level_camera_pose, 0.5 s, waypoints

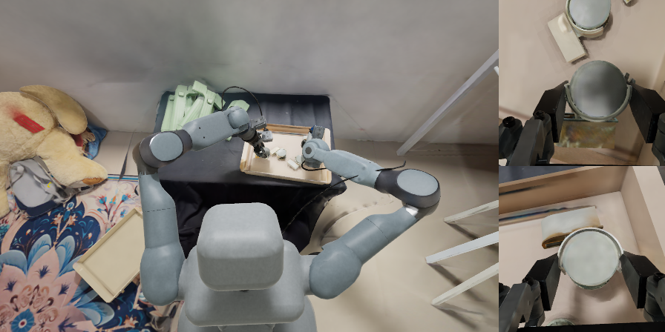R 291 1073 699, 17 78 60, 96 0 -27, 50. L 72 1071 652, 41 91 6, 17 -1 -99, 50. Camera 1525, 0 88 48, 100 0 0
R573768425517578560596500473050 L518768413541591506517499401050

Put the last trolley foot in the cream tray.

R573774423517578560596500473032 L519774413541591506516500401032
